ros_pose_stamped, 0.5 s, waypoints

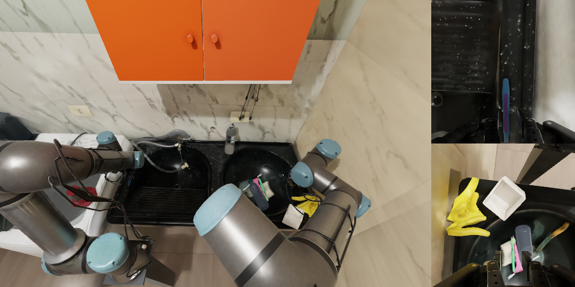R 310 -439 202, 8 1 -100, -12 99 0, 33. L 436 472 62, 1 3 -100, -3 100 3, 30. Camera -120 -48 971, 67 0 -75, 2 -100 2
right_pose: {position: {x: 0.3097, y: -0.4389, z: 0.2022}, orientation: {x: -0.062, y: 0.997, z: 0.003, w: 0.041}}
right_gripper: {position: 0.0331}
left_pose: {position: {x: 0.4359, y: 0.4723, z: 0.0617}, orientation: {x: -0.013, y: 1.000, z: 0.015, w: 0.003}}
left_gripper: {position: 0.0303}

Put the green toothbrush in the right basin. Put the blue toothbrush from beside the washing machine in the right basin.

right_pose: {position: {x: 0.3099, y: -0.4388, z: 0.2019}, orientation: {x: -0.062, y: 0.997, z: 0.004, w: 0.041}}
right_gripper: {position: 0.0335}
left_pose: {position: {x: 0.4350, y: 0.4720, z: 0.0162}, orientation: {x: -0.013, y: 1.000, z: 0.016, w: 0.001}}
left_gripper: {position: 0.0300}
